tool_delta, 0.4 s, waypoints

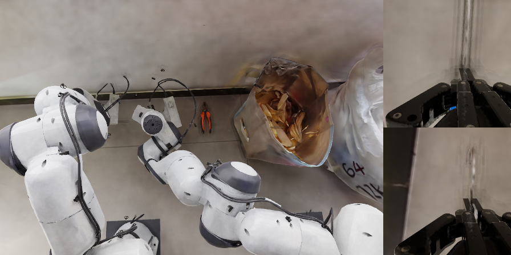R -177 1121 345, -12 93 36, 30 38 -88, 7. L -419 1146 331, 0 100 0, 5 0 -100, 3. Camera 1163, 0 97 26, 100 0 0

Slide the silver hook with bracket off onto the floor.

R498502514499500500493 L500498500500500500498
